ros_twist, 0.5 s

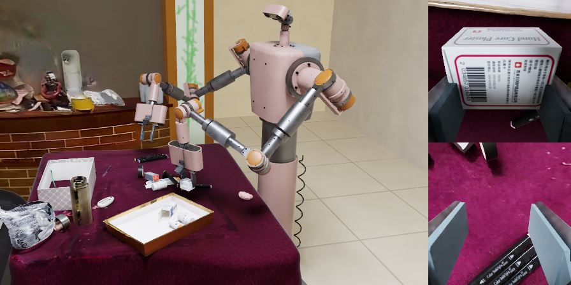R 544 -271 137, 29 39 -88, 82 -58 1, 40. L 474 166 96, -12 -7 -99, 51 -86 0, 40. Camera 945 1739 857, -32 -88 -34, -94 34 0

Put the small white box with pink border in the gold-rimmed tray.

right_twist: {linear: {x: 0.000, y: 0.000, z: 0.000}, angular: {x: 0.00, y: 0.00, z: 0.00}}
right_gripper: {position: 0.040}
left_twist: {linear: {x: 0.052, y: 0.133, z: -0.069}, angular: {x: 0.01, y: 0.00, z: -0.26}}
left_gripper: {position: 0.035}
